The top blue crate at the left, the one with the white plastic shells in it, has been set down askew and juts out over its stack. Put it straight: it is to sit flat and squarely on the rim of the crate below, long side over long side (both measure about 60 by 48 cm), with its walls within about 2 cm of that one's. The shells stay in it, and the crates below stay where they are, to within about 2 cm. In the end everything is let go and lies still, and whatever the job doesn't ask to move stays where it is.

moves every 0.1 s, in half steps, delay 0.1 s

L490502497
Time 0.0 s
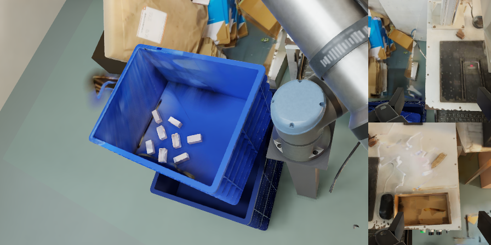C558 R661613369515588544595500469088 L515607419514586549595501470088

L477506493498498500500
L441516480496492499500
L413524470492488499500
L383532456492484497500
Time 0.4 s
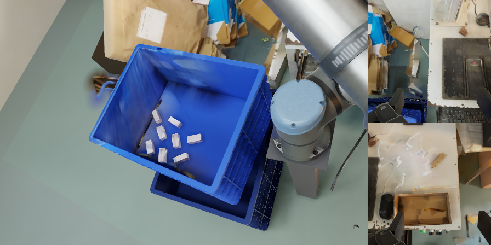C558 R661613369515588544595500469088 L508609417513587548596501472088

L376536451490482497500
L369542444490480497500
L371546443490482499500
L372550439490482499500
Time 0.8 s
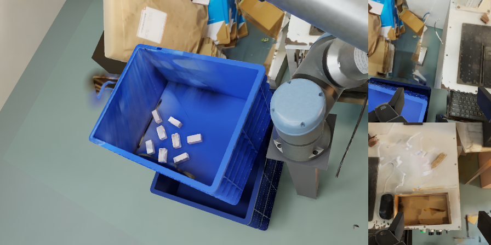C558 R661613369515588544595500469088 L486616408509590543599498483088

L374550439490482497500
L376554435490482497500
L378556434490482497500
L381558432490482497500
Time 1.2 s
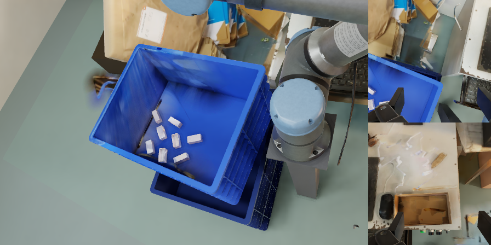C558 R661613369515588544595500469088 L463625397506592538600496495088

L381560432488482498500
L383562430488482498500
L385564429490482497500
L387566427490482497500
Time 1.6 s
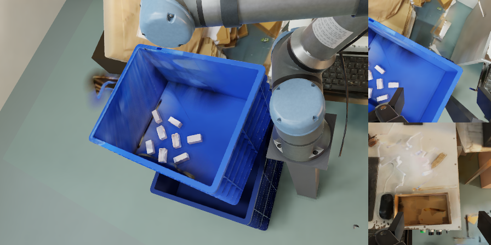C558 R661613369515588544595500469088 L441636384503595532600495507088

L389570427490482497500
L390572425490482497500
L392574424490482497500
L394576424490482497500
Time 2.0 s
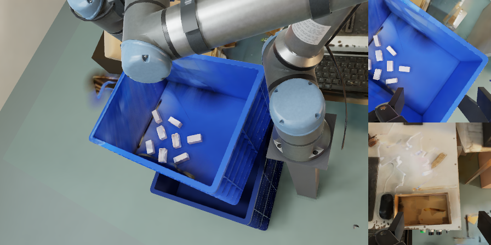C558 R661613369515588544595500469088 L421649371501597526598494519088

L397578426488482498500
L400580423490480497500
L402582423490482497500
L405586425490482497500
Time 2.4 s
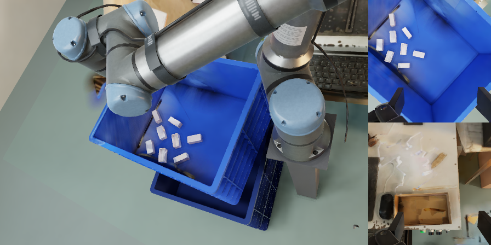C558 R661613369515588544595500469088 L402663357500598519595495530088

L407588424490482497500
L409592424490480499500
L412594423490480499500
L417600427488482498500
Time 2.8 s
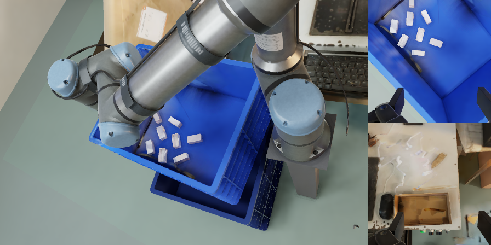C558 R661613369515588544595500469088 L385680343499599512591496542088

L419602429488482498500
L428610433490482497500
L437614438490482497500
L455606452492484497500
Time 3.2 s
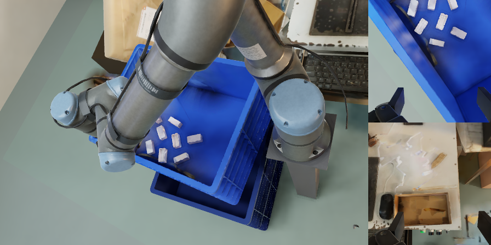C558 R661613369515588544595500469088 L371699331499600505585498552088

L466594462492488499500
L483562478496492501500
L492540487496494501500
L499516496
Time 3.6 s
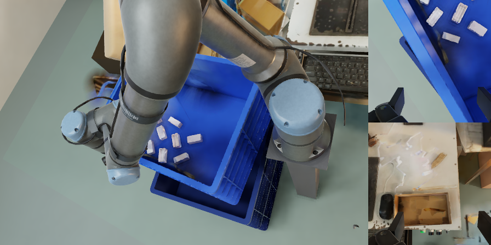C558 R661613369515588544595500469088 L365714324500600500581500558088

L500508498
hold
hold
L500514498
L499524496
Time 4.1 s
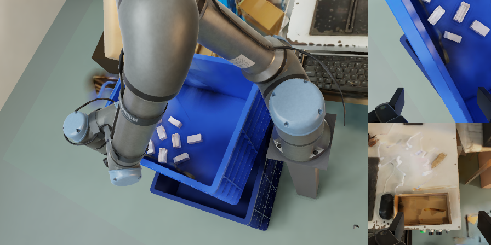C558 R661613369515588544595500469088 L365715324500600500581500559088

L499556496
L500580498
L500588500
L500576500
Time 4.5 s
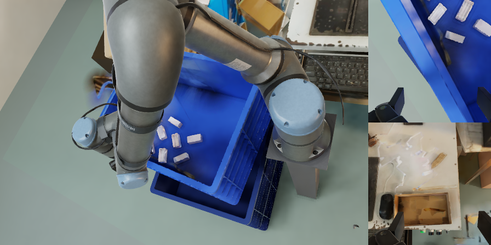C558 R661613369515588544595500469088 L365726324500600500581501559088

L500548500500500500476
L502532500500500500476
L502510500500500500460
L502502500502500498474
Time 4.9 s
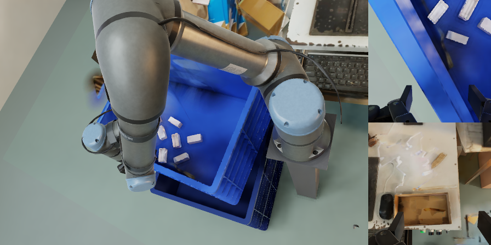C558 R661613369515588544595500469088 L365735324500600500581501559067

L500494500500500500468
L498490498500500500481
L496488499500500502460
L498488500500502500465
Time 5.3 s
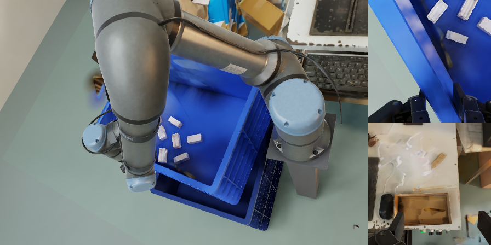C558 R661613369515588544595500469088 L366734324500600500581500559035

L494490499500502502465
L492492499500502502465
L484494502500506502490
L477494505500508500490
